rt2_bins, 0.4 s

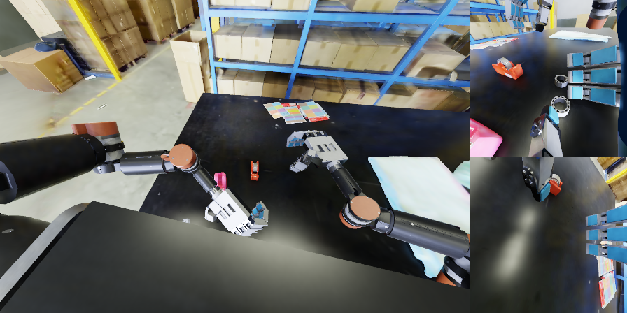R 573 -152 121, 5 18 -98, -98 19 -1, 99, tips -100 -46 146, -136 -163 144, -109 -182 141, -80 -198 138. L 349 27 24, 71 -34 -61, -32 -94 14, 34, tips -100 65 136, -96 111 133, -71 128 132, -42 138 124. Base. Head 12 52. Camera 129 13 650, 61 14 -78, 21 -98 -1

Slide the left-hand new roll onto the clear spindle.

0 128 128 128 128 128 128 73 128 128 128 128 128 128 128 128 128 128 128 128 129 130 128 128 129 128 175 128 127 129 125 134 131 125 134 131 125 134 131 128 128 128 128 128
